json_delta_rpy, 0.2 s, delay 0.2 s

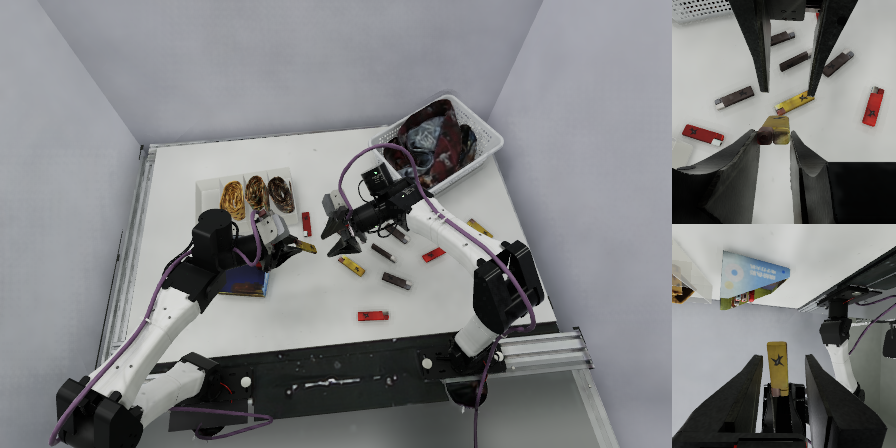R 259 -6 194, -20 91 -37, -97 -24 -5, 40. L 245 64 236, 32 -90 -28, -94 -32 -5, 23. Camera -128 -1 987, 48 -3 -87, -9 -100 -2

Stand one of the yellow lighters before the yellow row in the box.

{"right": {"position": {"x": 4.6, "y": -6.9, "z": -26.1}, "rotation": {"roll": -11.0, "pitch": 4.9, "yaw": -8.1}, "grip": 0.45}, "left": {"position": {"x": 17.8, "y": 54.5, "z": -7.1}, "rotation": {"roll": 4.8, "pitch": 5.1, "yaw": 14.9}, "grip": 0.13}}
